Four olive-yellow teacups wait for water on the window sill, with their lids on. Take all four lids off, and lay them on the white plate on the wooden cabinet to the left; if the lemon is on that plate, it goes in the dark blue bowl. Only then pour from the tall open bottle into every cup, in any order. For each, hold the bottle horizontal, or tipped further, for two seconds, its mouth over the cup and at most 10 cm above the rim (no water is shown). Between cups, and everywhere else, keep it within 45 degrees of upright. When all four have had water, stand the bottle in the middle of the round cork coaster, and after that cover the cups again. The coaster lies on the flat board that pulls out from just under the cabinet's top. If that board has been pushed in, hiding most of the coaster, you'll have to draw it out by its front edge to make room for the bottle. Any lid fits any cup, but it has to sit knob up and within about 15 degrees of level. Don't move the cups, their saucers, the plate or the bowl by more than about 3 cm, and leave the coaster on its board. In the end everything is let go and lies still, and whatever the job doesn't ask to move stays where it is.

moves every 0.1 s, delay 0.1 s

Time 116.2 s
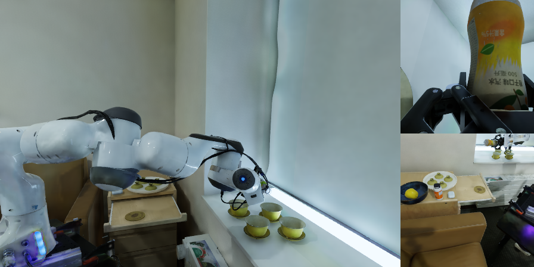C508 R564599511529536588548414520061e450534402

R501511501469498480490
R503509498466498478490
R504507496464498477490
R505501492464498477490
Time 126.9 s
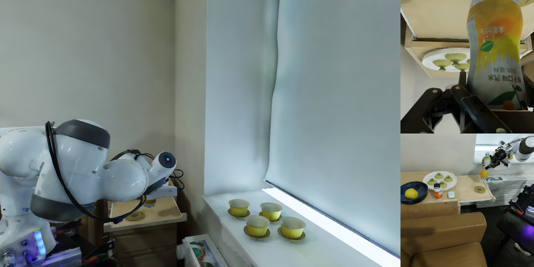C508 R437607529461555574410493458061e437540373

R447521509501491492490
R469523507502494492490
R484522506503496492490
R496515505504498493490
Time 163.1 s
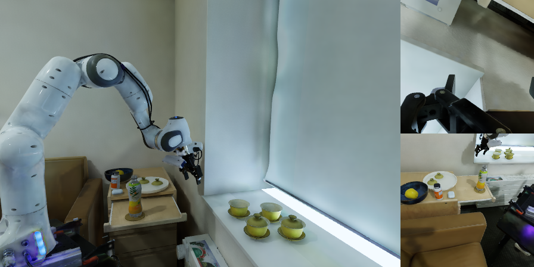C508 R492609540519596522431497572085e415479459

R443511577502485496500
R445512579502485496500
R446513581502486497500
R447513582502486497500
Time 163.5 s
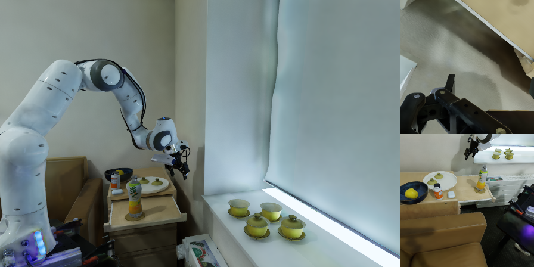C508 R473610563516595526419498558085e411483468

R447514583502487497500
R447515583501487497500
R446515583501488497500
R447517582500489497500
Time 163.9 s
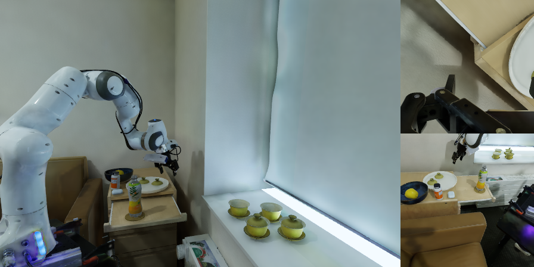C508 R455613586513594531410498544085e407490478

R448519582500490497500
R455524574500492498500
R462528566501494498500
R477535548501497498500
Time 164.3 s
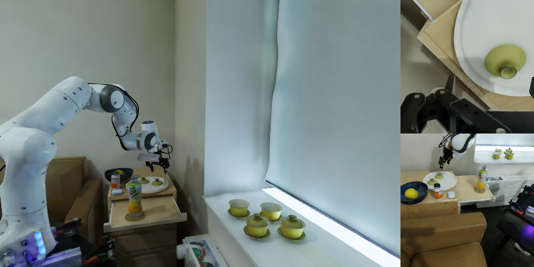C508 R438617608509594533405498533085e403502488

R488539533500499497500
R497535520
R501528512500501497500
R502516509500501497500
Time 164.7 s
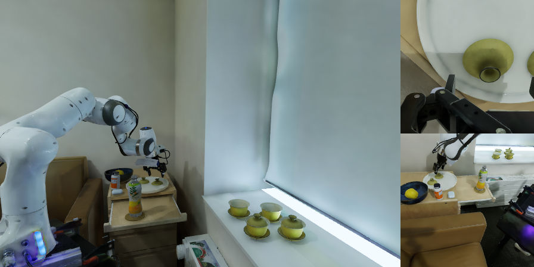C508 R433626616508594533404497530085e401514493

R501507507500501497500
R500502506500501497500
R499501504500501497500
R498501503
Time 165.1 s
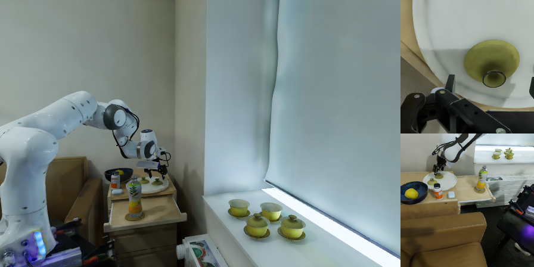C508 R434629618508594534405498530085e401518494

R498502502
R498502501
hold
hold
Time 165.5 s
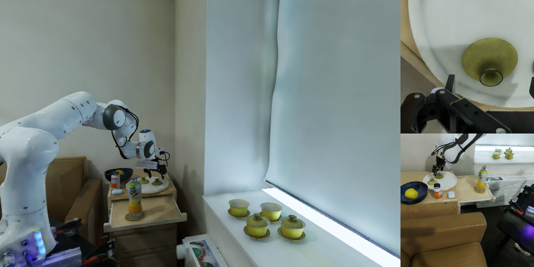C508 R433629619510594534405500530085e400518495

R502500499
R502500499
hold
hold
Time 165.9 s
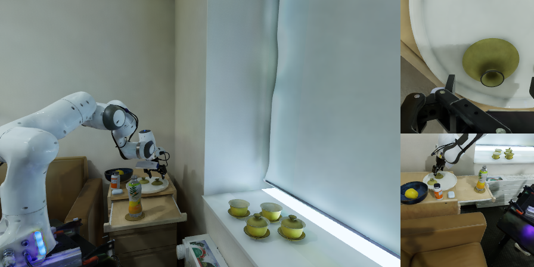C508 R433629619511594534405500531085e400518495

hold
hold
R499500499500500501460
R499500498500500500460
R499500498500500500460
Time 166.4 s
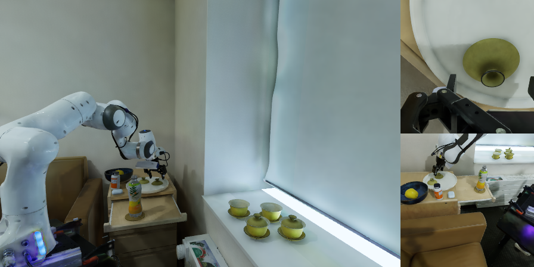C508 R433629618511594533405500531078e400518495

R499500497500500501460
R499500498500500501460
R499500497500500501460
R499500497500500501460
